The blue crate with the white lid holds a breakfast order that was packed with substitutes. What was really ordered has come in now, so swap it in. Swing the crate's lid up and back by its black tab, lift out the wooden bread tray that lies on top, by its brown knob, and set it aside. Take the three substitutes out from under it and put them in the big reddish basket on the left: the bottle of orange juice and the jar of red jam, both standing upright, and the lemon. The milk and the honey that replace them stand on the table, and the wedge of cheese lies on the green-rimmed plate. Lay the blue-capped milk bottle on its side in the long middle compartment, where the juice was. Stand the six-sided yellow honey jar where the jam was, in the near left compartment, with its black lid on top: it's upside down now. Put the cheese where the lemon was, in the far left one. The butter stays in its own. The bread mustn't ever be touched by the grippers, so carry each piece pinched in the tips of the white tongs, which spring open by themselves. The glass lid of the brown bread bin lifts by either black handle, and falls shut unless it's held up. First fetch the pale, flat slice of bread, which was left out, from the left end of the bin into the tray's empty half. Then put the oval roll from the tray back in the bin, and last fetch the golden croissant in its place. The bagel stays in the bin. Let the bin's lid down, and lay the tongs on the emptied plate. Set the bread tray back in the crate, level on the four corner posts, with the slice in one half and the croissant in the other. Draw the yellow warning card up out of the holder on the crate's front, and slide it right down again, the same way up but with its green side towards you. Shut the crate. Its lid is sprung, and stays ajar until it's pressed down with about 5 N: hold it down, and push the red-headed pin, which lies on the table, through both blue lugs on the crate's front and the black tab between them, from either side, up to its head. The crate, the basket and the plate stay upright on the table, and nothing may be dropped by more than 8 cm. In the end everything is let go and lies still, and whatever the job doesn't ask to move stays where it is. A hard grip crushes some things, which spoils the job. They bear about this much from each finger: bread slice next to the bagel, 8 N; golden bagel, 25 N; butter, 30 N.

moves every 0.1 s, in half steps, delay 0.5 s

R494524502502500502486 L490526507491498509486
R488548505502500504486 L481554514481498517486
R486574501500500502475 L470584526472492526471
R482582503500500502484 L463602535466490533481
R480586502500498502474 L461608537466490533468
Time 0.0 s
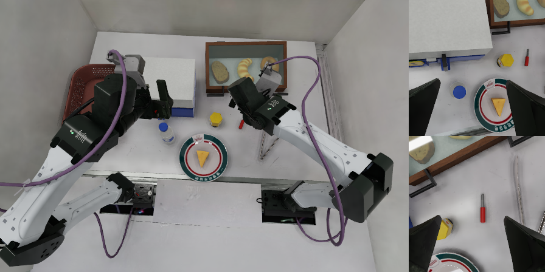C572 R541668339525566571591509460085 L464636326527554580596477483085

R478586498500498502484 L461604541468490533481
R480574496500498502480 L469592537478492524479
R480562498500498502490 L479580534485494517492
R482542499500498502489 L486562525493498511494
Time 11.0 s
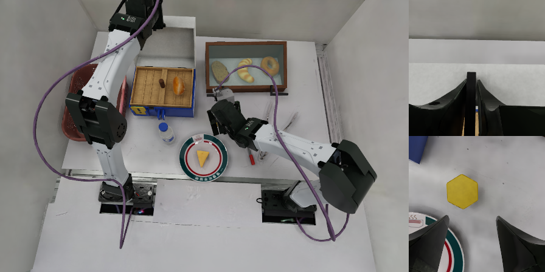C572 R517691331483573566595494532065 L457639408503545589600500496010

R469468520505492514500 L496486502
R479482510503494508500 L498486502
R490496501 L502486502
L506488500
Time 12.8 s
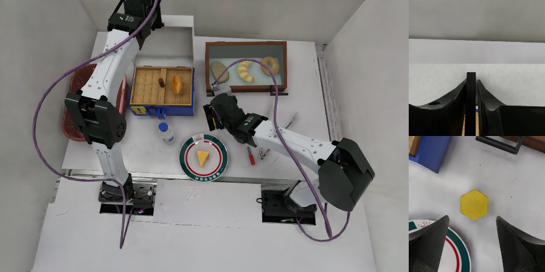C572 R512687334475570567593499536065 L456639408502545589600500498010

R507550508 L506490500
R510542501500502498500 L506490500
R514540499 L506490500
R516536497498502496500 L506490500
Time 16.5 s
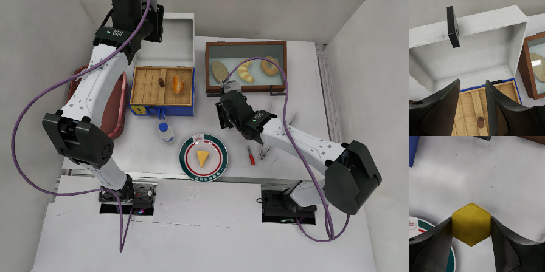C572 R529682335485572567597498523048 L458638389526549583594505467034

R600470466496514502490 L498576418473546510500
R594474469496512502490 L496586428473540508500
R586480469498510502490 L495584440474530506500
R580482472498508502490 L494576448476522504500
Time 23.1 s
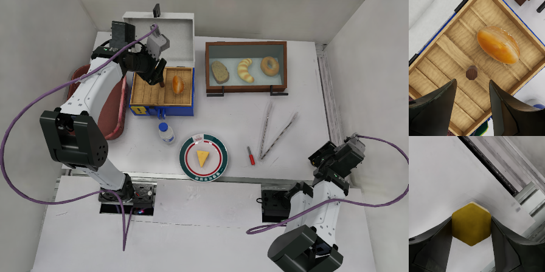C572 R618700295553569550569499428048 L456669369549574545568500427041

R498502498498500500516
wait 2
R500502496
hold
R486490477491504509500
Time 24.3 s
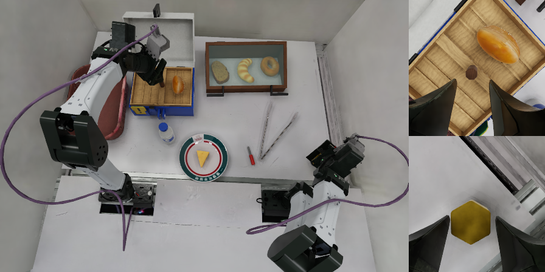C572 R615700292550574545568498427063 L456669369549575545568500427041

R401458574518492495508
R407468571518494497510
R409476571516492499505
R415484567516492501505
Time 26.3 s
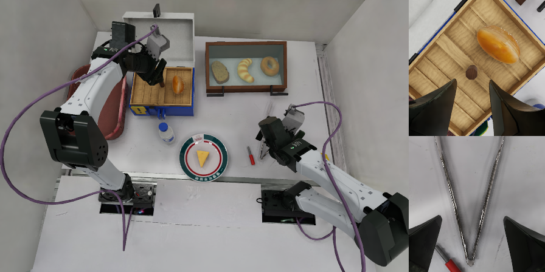C572 R570694316535569563588498453085 L456669369549575545568500427041

R500494504
hold
hold
hold
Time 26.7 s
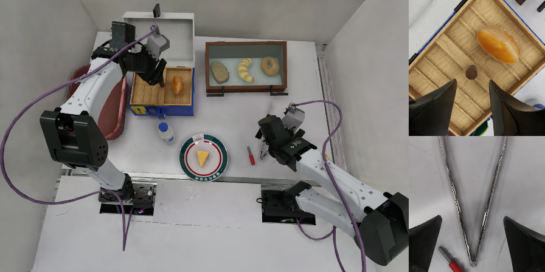C572 R569692318536567565588499453085 L456669369549575545568500427041

R496514524510498503500 L503510512504498500500
R494526551522496504500 L504520524508496497500
R502552546518496503500 L506534526508496497500
R514576523508498499500 L508544523506496498500
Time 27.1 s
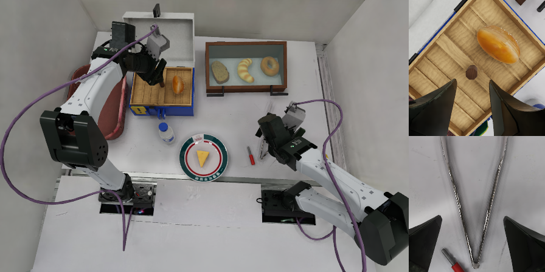C572 R569691319536566566588500452085 L456669369549575545568500427041

R518572505502500498500 L510548519502494498500
R514566497498498498500 L509552517
R514552497496496496500 L507550515496496498500
R518546495494496496500 L509552511494496498500
R519538490492498497500 L509550507492498499500
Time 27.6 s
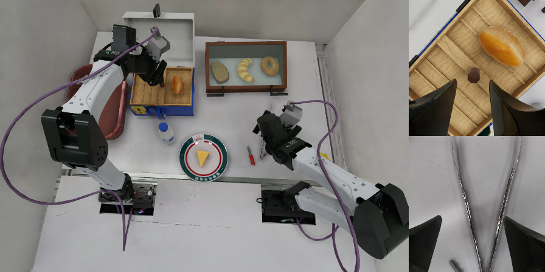C572 R568696324535562570588504453085 L456673370549573548569502428041

R521534486490498497500 L510546501490498499500
R515530483490498497500 L510536501492498499500
R512530479490496499500 L510530501492500499500
R510530477488496499500 L510528499492500499500
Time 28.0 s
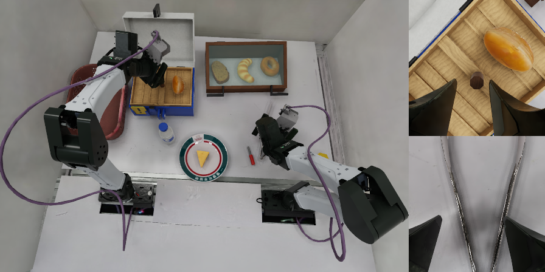C572 R570703325536561570588503452085 L456677372548572550570503429041

R510530475488496499500 L510528499492500499500
R510530475488496499500 L510528499492500499500
R512530475488496499500 L510528499492500499500
R510530475488498499500 L508524499494500500500
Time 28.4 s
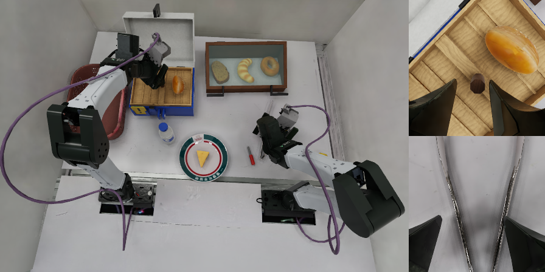C572 R571704327537560571587502452085 L456679372547573549571502429041

R510528473486498499500 L506514500
R508528471486498499500
R506528471484498499500
R508528471486498499500
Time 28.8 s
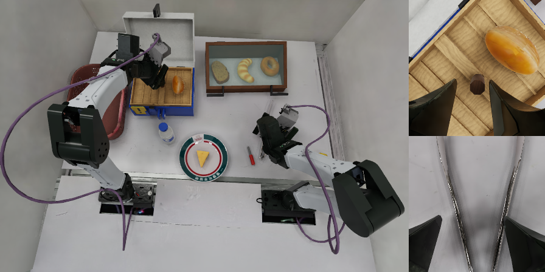C572 R571704327537560571588502452085 L456681372548574548571501429041

R508528471484498499500
R508528471484498499500
R508528471484498499500
R506528471484498499500
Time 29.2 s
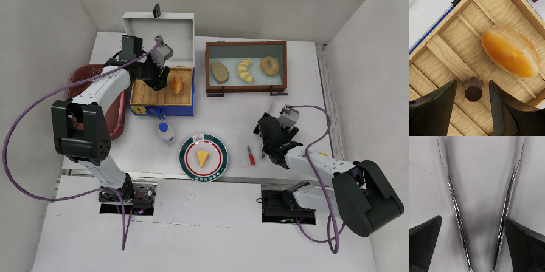C572 R571704327537559572588503452085 L457683372548574547571499429041

R506528471484498499500
R506528471484498499500
R509518461480500498500
R512510451478500496500
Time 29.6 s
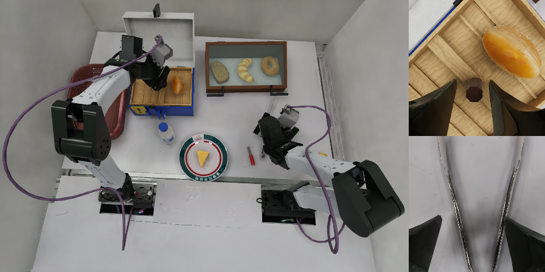C572 R571704327537559572588503452085 L457683372547574547571500429041

R508502453480500496500
R501494464486500499500
R495488482
R486480497504500504500
R482478505508498503500
R483476511508498503500
R485482519512500505500
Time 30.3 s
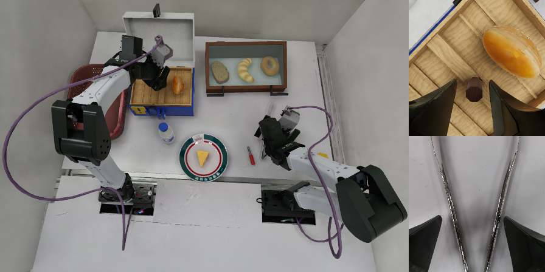C572 R573706322538565566588497452085 L457683372547574547571500429041

R484488525515500507500
R486494525514500505500
R488500523512500505500
R491500519510500503500
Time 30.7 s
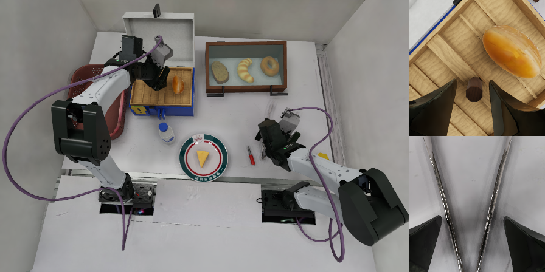C572 R573706320538566565588496453085 L457683372547574547571500429041

R493496519508500503500
R493492517508500501500
R493492513506500502500
R495492510
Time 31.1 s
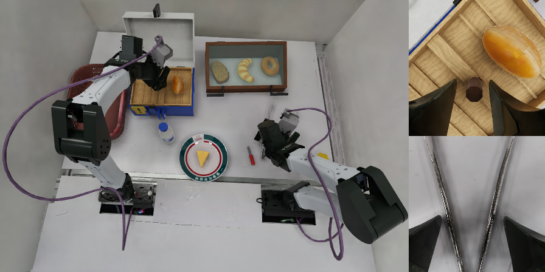C572 R573708320537566565588497453085 L457683372547574547571500429041

R497492508
R495492508
R495492508
R497492508
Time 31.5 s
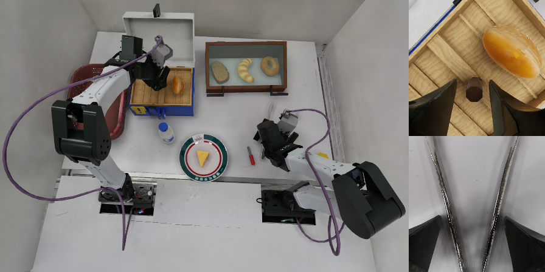C572 R572709321537565566588499453085 L457683372547574547571500429041

R497492508
R499492508
R497492508
R499492508
R499492508
R498494506
R500494506
R500494506
R500494504
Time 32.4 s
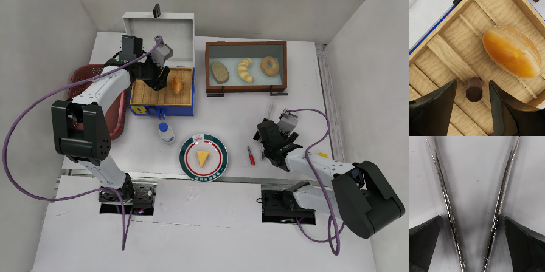C572 R572709321536565567588499453085 L457683372547574547571500429041

R500496504
R500496504
R500496504
R500496504
R500496504
R500496504
R500496504
R498496504
R498496504
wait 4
R500500498500500498460 L500498500500500500460
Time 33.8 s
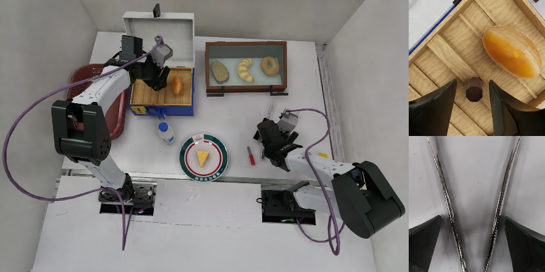C572 R572708322537564567588500452085 L457683372547574547571500429041

R500500498500500498460 L500500500500500500460
R500500498500500500467 L500500500500500500472
R500502498500500500491 L500500502500500500483
R500502498500500500493 L500500502500500500483
R500502498500500500495 L498500502500500500483
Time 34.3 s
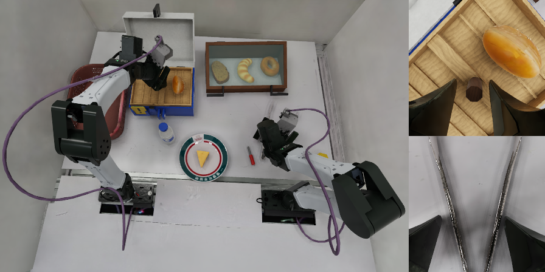C572 R572708322537564568588500452063 L457683371548574547571499429023

R500502498500500500495
hold
R510488499496488498506 L499490492496500500490
R522476500492478497500 L499480484492500501490
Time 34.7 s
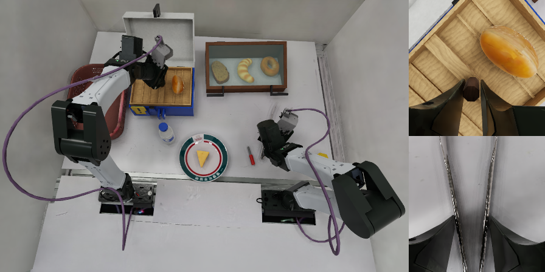C572 R572708322537564568588500452046 L457683371548574547571499429018

R552464522498472498500 L499460482490498501490
R577462540502470500500 L497440482490498501490
R593478555502470498500 L505418492496496500490
R589490565504470498500 L516402497500492500490
R571498585504468500500 L544414503506490498490
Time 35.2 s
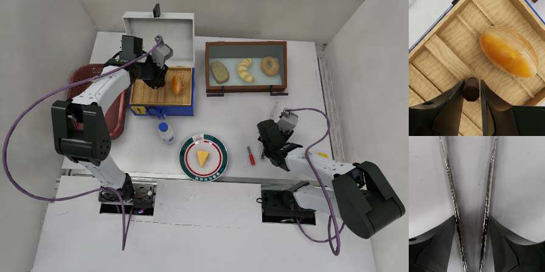C572 R574705324535563569589499455045 L457683371548575546571499429018

R556496608506470502500 L571424509512490495490
R542482625512472503500 L591444505513494493490
R534472626518476503500 L597456505512494493490
R522478601518482503500 L593458509513492493490
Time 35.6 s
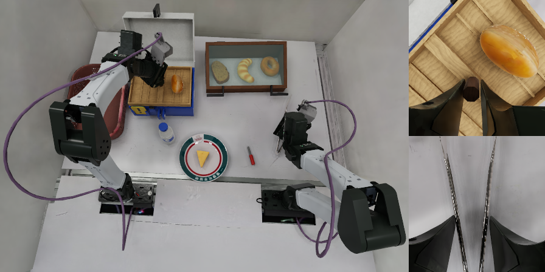C572 R593703328536564567589497455045 L457677370545578543572497430018

R516490577516486503500 L589456515515490493490
R506498554514490503500 L592456519517490491490
R501502540512492503500 L594458523517490491490
R496498532510492503500 L598460525517490491490
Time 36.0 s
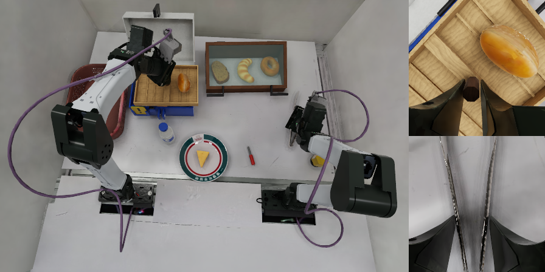C572 R602705342532567567592496461045 L470674366544579542571497430018

R496500526508492503500 L600464526515490491490
R494500521506492504500 L602474526513490491490
R493498517506492504500 L600482524511490491490
R493498513504492504538 L600484522511490491490
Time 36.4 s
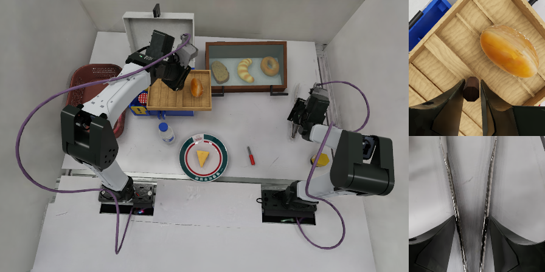C572 R604707346531566569592496462045 L480674362543580542572498430018

R495500510504492504538 L602480520511490491490
R495500510504492504528 L602478518513492489490
R493498511504492504500 L603478514511492489490
R493496511504494504500 L601482506511492491490
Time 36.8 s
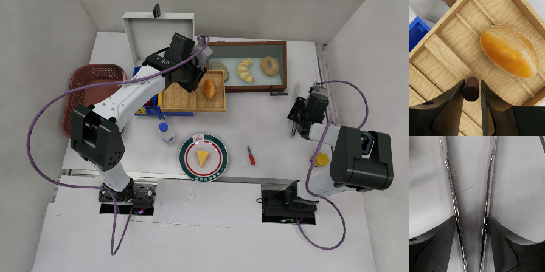C572 R604708348531564570592497462045 L494673360543579543572499431018

R497494508504496504500 L601484506511490491490
R492482475490498505500 L598488498509490491490
R488470443478500506500 L594490495507490491490
R489438415476506506500 L592492491507490491490
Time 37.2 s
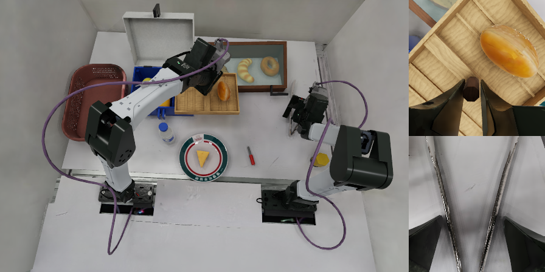C572 R604708349530564570593497463083 L507674357543579544572499430018

R494410402480512504500 L589492487507490491490
R507408381480524504492 L589496483508490493490
R519422362478534506492 L589496479506490494490
R528444347476540506488 L593494481507490491490
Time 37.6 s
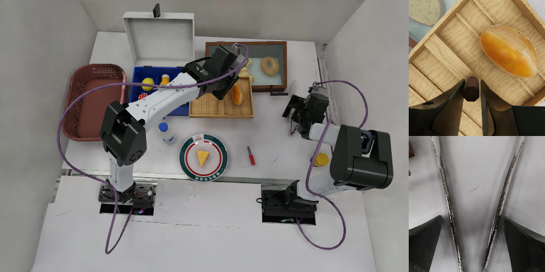C572 R603707347527566570594499465083 L521675354544578545572500430018

R532456345477542508493 L593494481507492489490
R531476353480540506492 L591502485509492487490
R527490361484536505500 L592512491509494485490
R522514372486530505500 L570524501509494487490
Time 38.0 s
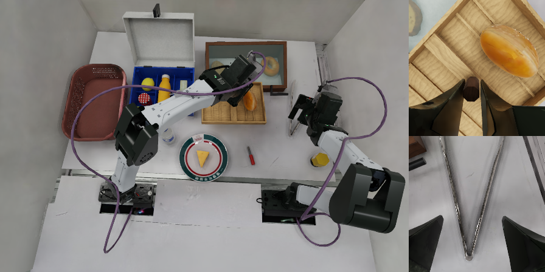C572 R604687335532566568591500458075 L534677347544578545571500430018

R517536376484526505500 L555530514509494487490
R507564381481522510500 L538522523511494487490
R499576388479516512500 L526516526511492487490
R497574404479512512500 L520518523509492491490
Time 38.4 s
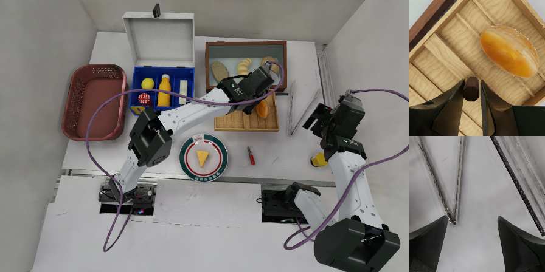C572 R609678320541566563584500445066 L544679341544578544571500429018

R494566418481510510500 L515518519508492493490
R489558437483506509500 L517506519507494491490
R488554447485504509500 L517504519507494491490
R489548457487504509500 L517504519507494491490
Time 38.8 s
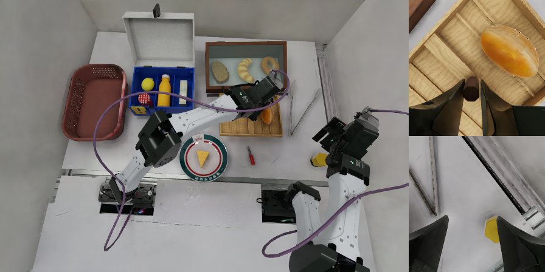C572 R614678305550565557575501433066 L548685340545578544570500429018

R489542463489504509500 L519498519507494491490
R488538471489502509500 L519498519507494491490
R484538475489502509500 L519498519507494491490
R482536479489500509500 L519498517507494491490
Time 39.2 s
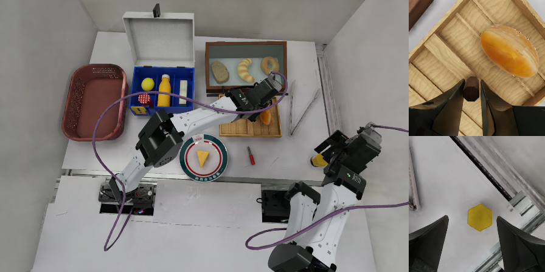C572 R616682296554565553570500429066 L548688340544578544571500429018

R482538479489500509500 L515498513506496494490
R484536479489502509500 L511498509504498496490
R484536479489502509500 L506496504
R485530483491500509500 L504494500
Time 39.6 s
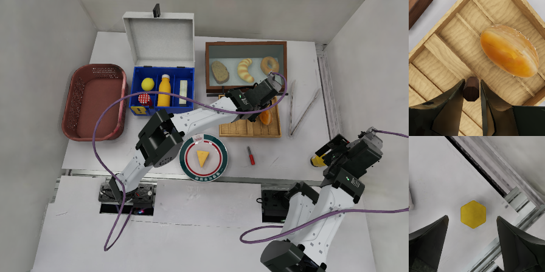C572 R617682294555565552569499427066 L548687340545577545571500430018

R489518489494500506500 L502494500
R494508494 L502494498
L502494498
L502496498
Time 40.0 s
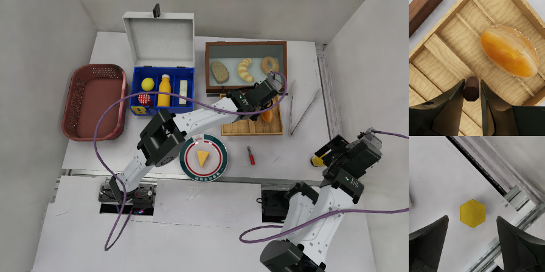C572 R616685293554568550569499427066 L550688342545575548573500431018

L502496498
L502496498
L500496500
L500496500
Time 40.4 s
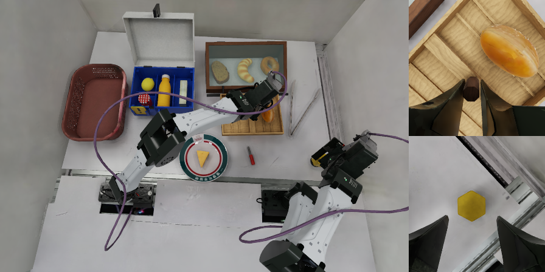C572 R615687291553570548569499427066 L550688342545575548573500431018

L500496500
L506506500498502498490
L512516499
L514532501498502496490
L514544501
L512554499
L506562496
L499564492
L495564490494502502490
L495554490494502504490
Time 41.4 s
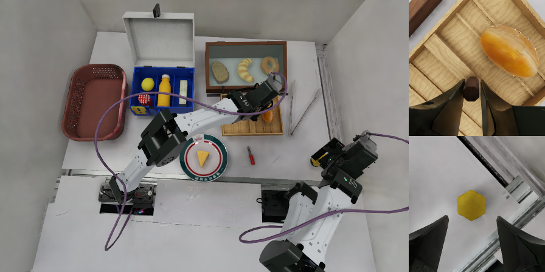C572 R615687291553570548569499427066 L551690343546574548572500431018

L495546490494502504490
L495536490494502502490
L495530490494502502490
L493526490494502502490
